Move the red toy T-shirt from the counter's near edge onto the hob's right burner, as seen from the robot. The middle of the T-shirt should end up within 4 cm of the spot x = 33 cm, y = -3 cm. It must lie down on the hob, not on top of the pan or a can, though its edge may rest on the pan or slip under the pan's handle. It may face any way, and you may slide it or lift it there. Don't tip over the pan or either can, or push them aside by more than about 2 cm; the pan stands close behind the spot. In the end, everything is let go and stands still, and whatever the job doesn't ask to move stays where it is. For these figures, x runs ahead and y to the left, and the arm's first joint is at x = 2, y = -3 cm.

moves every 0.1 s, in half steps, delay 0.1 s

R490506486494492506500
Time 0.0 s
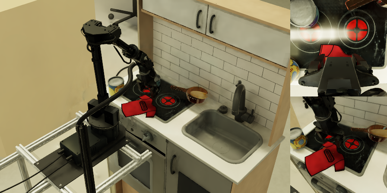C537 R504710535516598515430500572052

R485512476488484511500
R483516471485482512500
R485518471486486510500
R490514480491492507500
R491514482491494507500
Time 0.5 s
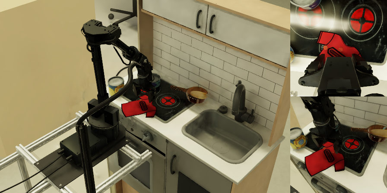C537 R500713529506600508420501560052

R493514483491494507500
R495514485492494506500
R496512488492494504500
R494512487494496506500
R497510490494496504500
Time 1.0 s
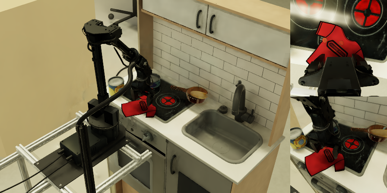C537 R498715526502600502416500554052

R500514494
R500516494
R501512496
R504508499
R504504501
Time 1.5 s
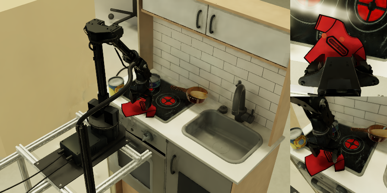C537 R497717525500600500416500554052

R504504501
R504504501
R504504499
R504502501
hold
hold
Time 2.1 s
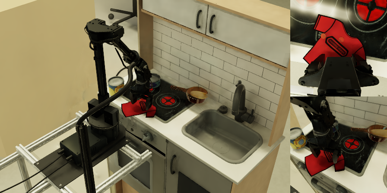C537 R497717525500600500416500554052

hold
R502506501
R500512500
R501512498
R499512497
R499514497
R497514497
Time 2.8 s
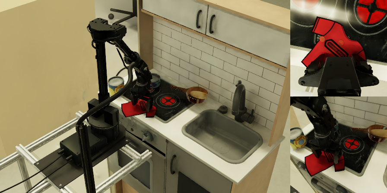C537 R498720525501600500416500554052

R497514497
R497514497
R500500500500500500500
R500500500
R499504497
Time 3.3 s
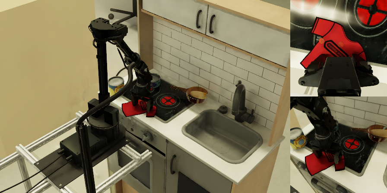C537 R498721526501600501416500554052

R499504497
R521506507
R545508518
R562510524
R570510524
R560510521
R548512515
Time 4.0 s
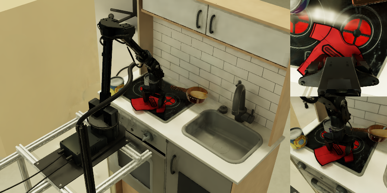C537 R511720532502600502416500554051

R547510516
R544510513
R535512510
R518510502
R515512501
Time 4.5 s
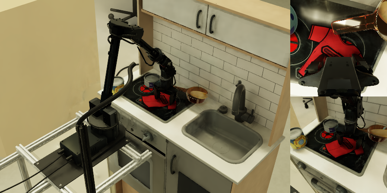C537 R520720536502600502416500554051

R518510502
R518510502
R515512501
R513512500
R511512500
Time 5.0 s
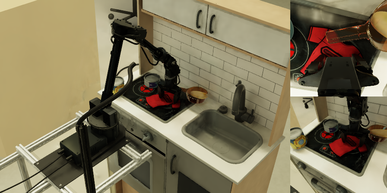C537 R524721538502600502416500554051

R511512500
R511510500
R508510496
R502510494
R500510494
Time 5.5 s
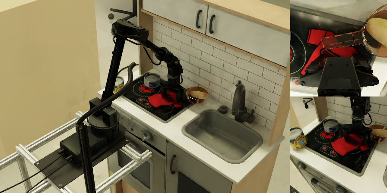C537 R525721538502600502416500554051

R500510494
R500510494
R499510496
R500510494
R500510494
R500510494
R500510494
R500490494
R498470493
R491438484
R484408480
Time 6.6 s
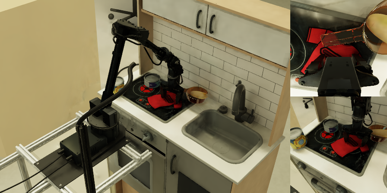C537 R524717536498600499416499555051

R491430488
R499474496
R499496496
R499498496
R499498496
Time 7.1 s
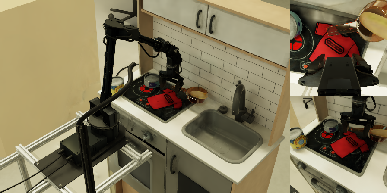C537 R524708536501600502416500555051

R497498497
hold
hold
hold
hold
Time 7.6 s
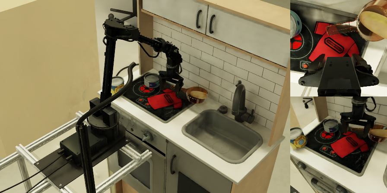C537 R524708536501600501416500554051

hold
hold
hold
hold
hold
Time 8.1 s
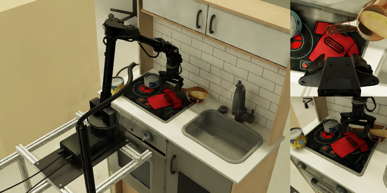C537 R524708536501600501416500554051

hold
hold
hold
hold
hold
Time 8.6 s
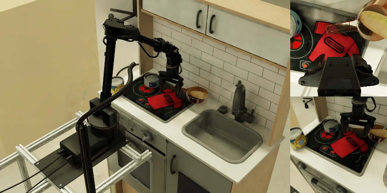C537 R524708536500600501416500554051

done
